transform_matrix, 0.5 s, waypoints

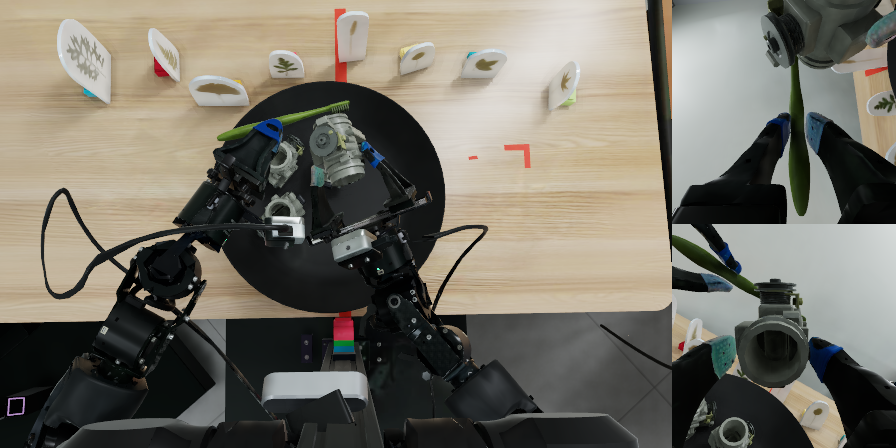R 297 -3 249, 89 38 26, 26 -88 39, 59. L 326 73 282, 82 -55 -15, -8 14 -99, 14. Camera 146 1 850, 12 1 -99, -2 -100 -1
right matrix: -0.381 0.263 0.886 0.297 0.277 -0.882 0.381 -0.003 0.882 0.391 0.263 0.249; gripper: 0.059
left matrix: -0.564 -0.078 0.822 0.326 -0.822 0.145 -0.551 0.073 -0.076 -0.986 -0.146 0.282; gripper: 0.014

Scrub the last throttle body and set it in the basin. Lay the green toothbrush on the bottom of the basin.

right matrix: -0.382 0.262 0.886 0.297 0.280 -0.881 0.381 -0.003 0.881 0.394 0.263 0.249; gripper: 0.018
left matrix: -0.569 -0.094 0.817 0.322 -0.820 0.141 -0.555 0.078 -0.063 -0.986 -0.157 0.246; gripper: 0.000
